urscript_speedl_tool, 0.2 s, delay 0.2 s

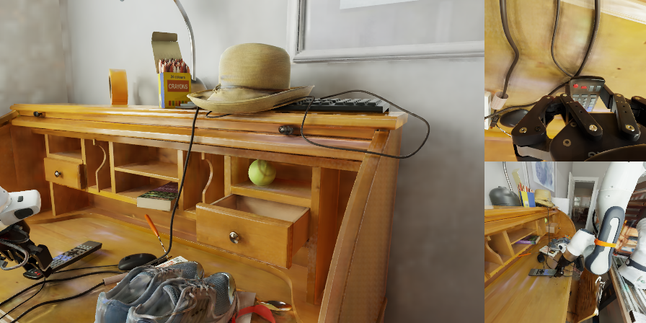R -481 414 717, 15 90 42, -94 0 34, 51. Camera 452, 0 20 98, 100 -1 0

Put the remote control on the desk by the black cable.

speedl(in_tool([0.009, 0.000, 0.020, -0.01, 0.00, -0.01]), a=5)
rq_move(224)
